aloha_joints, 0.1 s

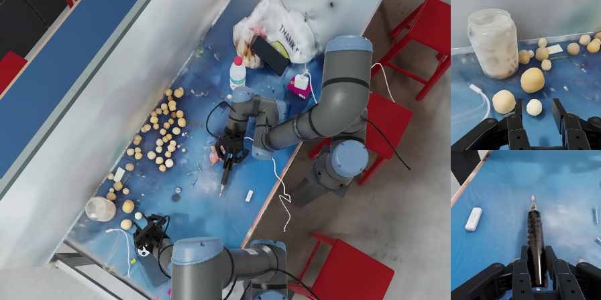R joints -69 -108 -137 -20 136 -82, 366 -77 43, -20 69 -70, 97 25 -2, 24. L joints -60 -118 -148 43 56 26, 534 270 75, 80 -17 -58, -20 -98 0, 37. Camera 199 181 1413, 15 -22 -96, -86 -51 -2
[-1.045, -2.061, -2.583, 0.750, 0.986, 0.458, 0.42, -1.204, -1.885, -2.390, -0.344, 2.366, -1.423, 0.27]

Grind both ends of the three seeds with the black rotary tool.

[-1.045, -2.061, -2.583, 0.750, 0.986, 0.458, 0.42, -1.251, -1.911, -2.375, -0.470, 2.438, -1.626, 0.00]
